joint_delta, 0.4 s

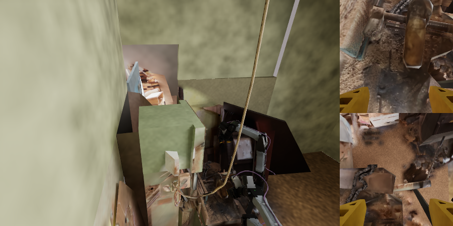R joints -8 101 105 -78 13 39, 364 -322 298, 24 -27 -93, -76 -65 -1, 61. L joints -55 36 33 -45 -17 -18, 158 88 211, 61 -35 -71, -50 -86 0, 57. Camera 82 961 1201, 52 -73 -44, -81 -58 0

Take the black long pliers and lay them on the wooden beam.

R501503494492498501501 L500500500500500500501
